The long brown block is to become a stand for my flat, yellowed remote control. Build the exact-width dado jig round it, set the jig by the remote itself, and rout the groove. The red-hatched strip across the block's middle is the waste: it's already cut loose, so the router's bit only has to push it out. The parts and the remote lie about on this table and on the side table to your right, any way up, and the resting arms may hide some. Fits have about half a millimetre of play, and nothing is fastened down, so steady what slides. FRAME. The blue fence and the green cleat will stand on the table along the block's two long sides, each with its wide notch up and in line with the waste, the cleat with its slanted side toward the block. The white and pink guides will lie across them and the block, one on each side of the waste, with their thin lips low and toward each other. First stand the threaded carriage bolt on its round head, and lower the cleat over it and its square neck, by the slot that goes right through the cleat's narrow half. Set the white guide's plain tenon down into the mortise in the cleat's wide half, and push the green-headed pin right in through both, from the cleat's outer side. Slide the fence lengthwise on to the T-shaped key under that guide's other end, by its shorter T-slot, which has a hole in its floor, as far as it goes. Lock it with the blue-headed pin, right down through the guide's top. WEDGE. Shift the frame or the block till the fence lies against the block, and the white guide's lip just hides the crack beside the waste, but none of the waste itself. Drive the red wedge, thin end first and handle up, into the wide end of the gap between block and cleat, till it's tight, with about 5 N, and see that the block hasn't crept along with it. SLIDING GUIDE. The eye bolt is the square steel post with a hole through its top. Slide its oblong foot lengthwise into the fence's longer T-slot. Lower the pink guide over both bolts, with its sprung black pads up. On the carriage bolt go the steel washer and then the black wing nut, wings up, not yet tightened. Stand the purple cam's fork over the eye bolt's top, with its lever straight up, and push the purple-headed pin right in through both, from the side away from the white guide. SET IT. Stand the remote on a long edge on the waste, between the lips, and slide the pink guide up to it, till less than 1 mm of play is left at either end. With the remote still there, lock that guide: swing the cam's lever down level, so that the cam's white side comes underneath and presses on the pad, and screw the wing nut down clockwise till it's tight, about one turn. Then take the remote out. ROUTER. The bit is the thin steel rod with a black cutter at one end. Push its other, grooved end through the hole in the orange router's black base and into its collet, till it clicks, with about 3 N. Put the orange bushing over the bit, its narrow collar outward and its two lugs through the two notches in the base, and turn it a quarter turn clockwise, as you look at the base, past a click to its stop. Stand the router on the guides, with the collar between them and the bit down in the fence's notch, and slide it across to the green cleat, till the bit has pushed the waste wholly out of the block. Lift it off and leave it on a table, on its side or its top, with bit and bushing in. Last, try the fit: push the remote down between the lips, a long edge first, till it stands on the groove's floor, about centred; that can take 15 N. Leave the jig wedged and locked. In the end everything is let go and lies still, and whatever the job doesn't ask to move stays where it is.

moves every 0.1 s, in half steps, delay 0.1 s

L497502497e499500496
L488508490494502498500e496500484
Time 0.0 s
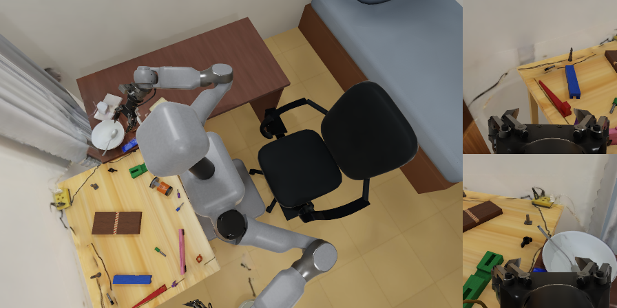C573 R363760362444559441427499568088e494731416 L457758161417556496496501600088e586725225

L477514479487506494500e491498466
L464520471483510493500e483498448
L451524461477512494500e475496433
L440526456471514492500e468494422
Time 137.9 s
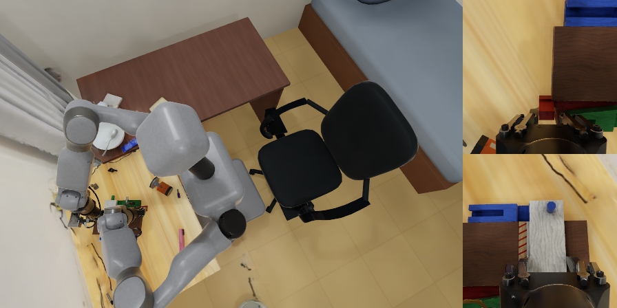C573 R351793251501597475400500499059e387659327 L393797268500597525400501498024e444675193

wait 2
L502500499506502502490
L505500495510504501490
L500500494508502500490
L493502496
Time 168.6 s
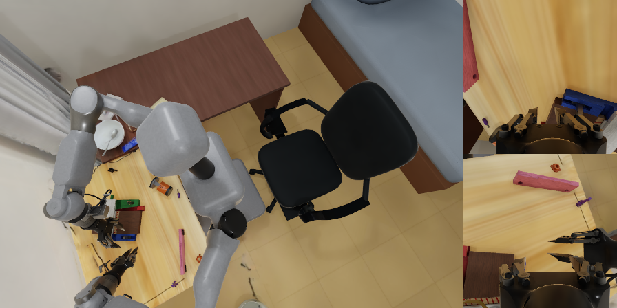C573 R391754233525589463512459410072e378675350 L399775221503587549405517475027e479674172

L617496462486508506500
L615500461486508506500
L614502463486510506500e630506497
L616506464486510506500e634520502
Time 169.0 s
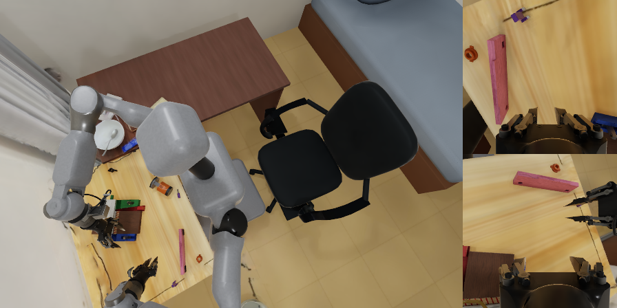C573 R391754232525589463512459410072e378675350 L423775212501592539403510480027e505674168

L615516466485510508500
L612524469485510508500
L575532490490506507500
L535536508494504507500e545522510
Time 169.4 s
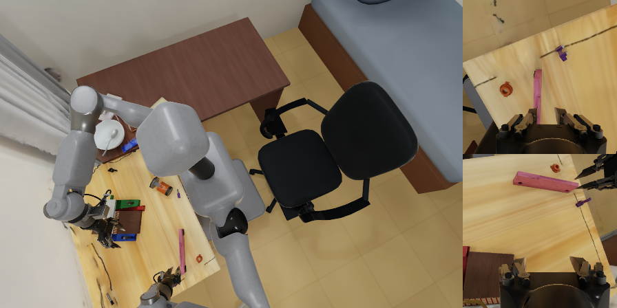C573 R391754232525589463512459410072e378675350 L446781203498596526401502485027e532686168

L517522507e510480509
L511506499
hold
hold
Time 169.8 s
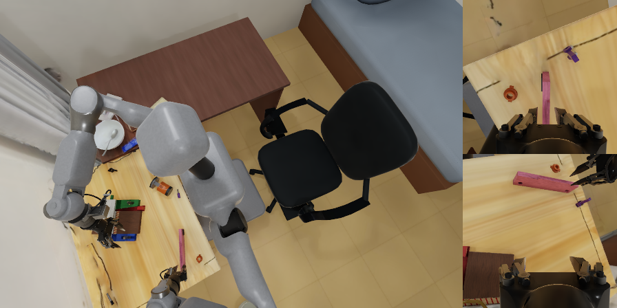C573 R391754232525589463512459410072e378675350 L448784204497597525401501486027e536688169

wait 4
L498518506
L499538510
L505544512e473464501
L503542511e468456502
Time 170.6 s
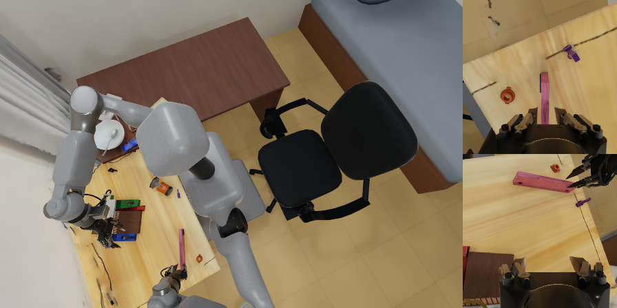C573 R391754232525589463512459410072e378675350 L447788205496597525401500487027e534686169

L508542508
L507540512
L503538511e465474499
L504538509e459470499
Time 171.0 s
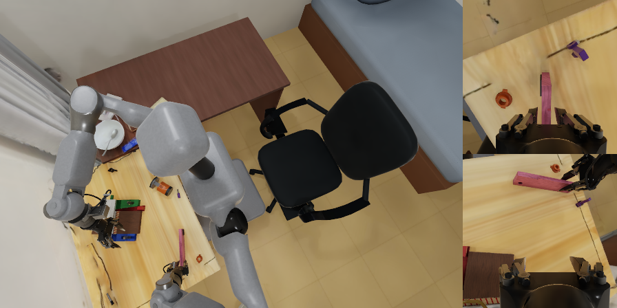C573 R391754232525589463512459410072e378675350 L447796207496597525401500486027e527681168

L509528505
L507518504
L501508502
Le493486504
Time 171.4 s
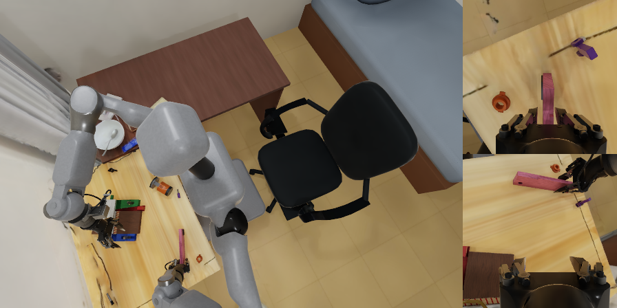C573 R391754232525589463512459410072e378675350 L448801209498597525401501487027e522678168

Le495486505
L503500497
hold
hold
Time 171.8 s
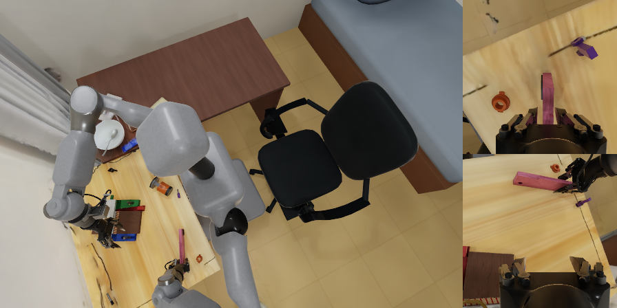C573 R391754232525589463512459410072e378675350 L448801209497597525401501487027e521676168

hold
hold
L501500498502500501472
L500500500502500501472
L499502498500500500483
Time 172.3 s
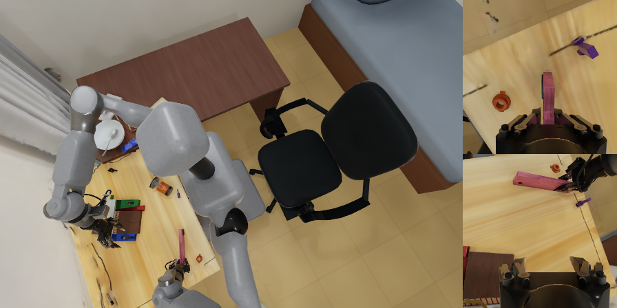C573 R391754232525589463512459410072e378675350 L448801209497597526401501487015e521677168

L499502496500500500487
L499502496500500500487
L499502496500500500487
L499502496
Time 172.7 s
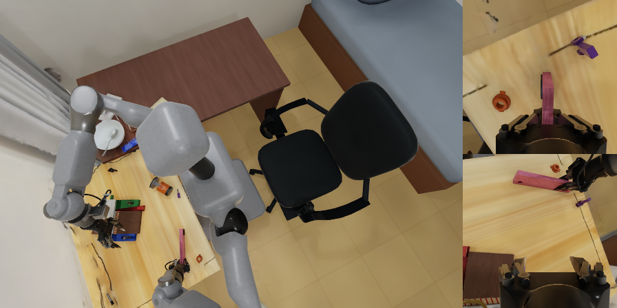C573 R391754232525589463512459410072e378675350 L448801209498596526401501488013e522677168

L499502496
L499502496
L499502496
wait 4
L501488498
L501474498
L496456501502498499490
